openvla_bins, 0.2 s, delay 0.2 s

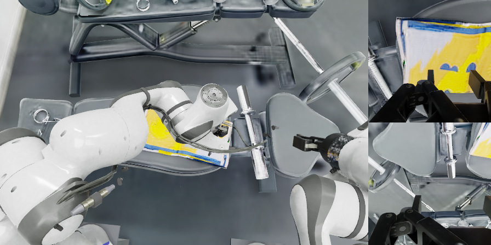R 353 45 767, 4 -13 99, -100 -6 3, 88. L 78 41 1030, 1 32 95, -98 -20 7, 55. Camera 1126, 1 -37 -93

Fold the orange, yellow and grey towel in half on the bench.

128 128 128 128 128 128 255 144 133 145 126 128 129 158
